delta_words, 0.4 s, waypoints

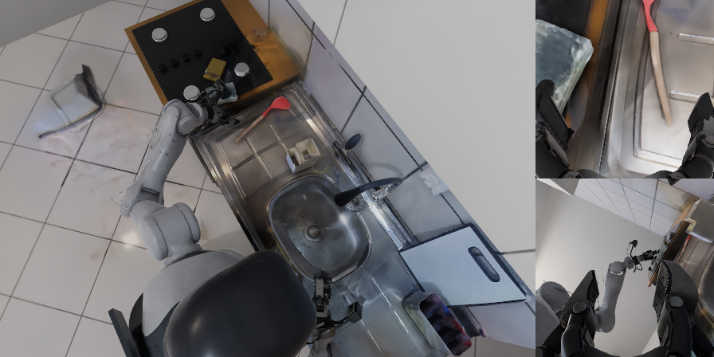R 168 1003 -2, -2 -35 93, 32 88 34, 58. L -152 1065 623, 57 66 49, 64 2 -77, 115. Camera 1203, 0 95 31, 100 0 0

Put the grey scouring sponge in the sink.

R right 0 tipaway 0 open 1 L left 41 up 58 away 94 tipnear 4 cw 13 tipleft 12 open 2
